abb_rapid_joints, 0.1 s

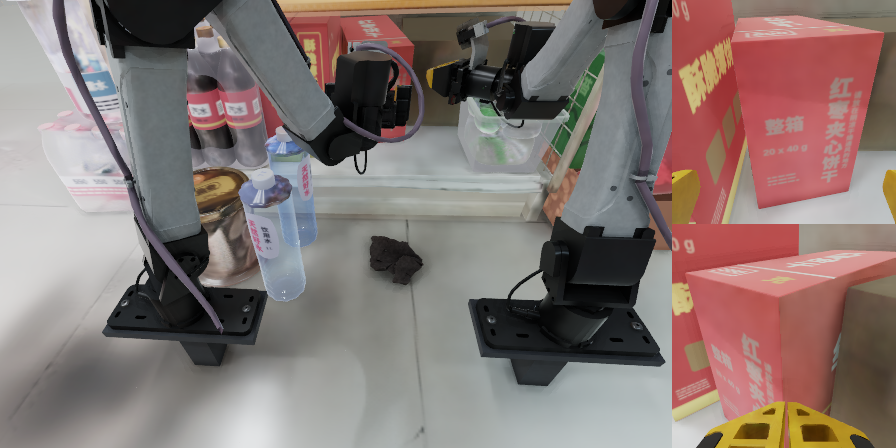R joints -1 111 51 54 -52 -4, 468 -127 166, 63 78 -6, 78 -63 -1, 0. L joints -48 104 41 55 -45 -5, 381 2 161, 100 -5 -8, -5 -100 -1, 93. Camera -264 5 410, 74 8 -67, 8 -100 -4
T_ROB_R: MoveAbsJ [-0.8,110.6,51.4,53.5,-51.7,-4.0], vmax, fine, tool0;
T_ROB_R: g_MoveTo 0.0;
T_ROB_L: MoveAbsJ [-48.0,103.6,41.3,54.8,-44.9,-5.0], vmax, fine, tool0;
T_ROB_L: g_MoveTo 93.3;

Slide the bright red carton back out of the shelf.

T_ROB_R: MoveAbsJ [-0.7,110.6,51.6,53.2,-51.6,-4.1], vmax, fine, tool0;
T_ROB_L: MoveAbsJ [-45.8,106.3,44.0,55.4,-42.1,-3.9], vmax, fine, tool0;
T_ROB_L: g_MoveTo 93.8;
